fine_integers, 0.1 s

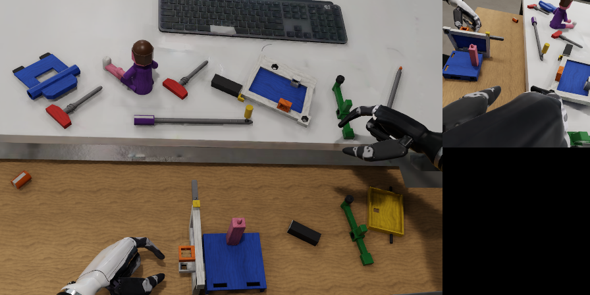R 502 -123 76, 3 86 -51, 98 7 17, 40, tips -22 85 168, -23 143 176, -27 102 120, -46 104 116, -64 103 111. L 314 173 -71, 10 -87 -48, 99 11 1, 25, tips -6 92 164, -5 139 175, 7 99 121, 26 105 118, 44 109 116. Camera 8 192 713, 57 -13 -81, -2 -99 14
50208,-12283,7582,-14784,-17578,-10272,4015,-2208,8522,16839,-2338,14343,17564,-2697,10190,12039,-4558,10408,11589,-6388,10252,11107,31435,17338,-7135,14715,16286,-8551,2522,-554,9177,16415,-467,13851,17477,657,9919,12150,2571,10549,11807,4428,10859,11566

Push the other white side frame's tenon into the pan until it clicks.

51198,-11309,9275,-14807,-19502,-9898,3711,-2208,8520,16839,-2338,14346,17564,-2697,10190,12039,-4558,10408,11589,-6388,10252,11107,31428,17341,-7150,14713,16292,-8550,3163,-553,9198,16409,-466,13826,17470,658,9918,12153,2571,10548,11807,4429,10858,11570
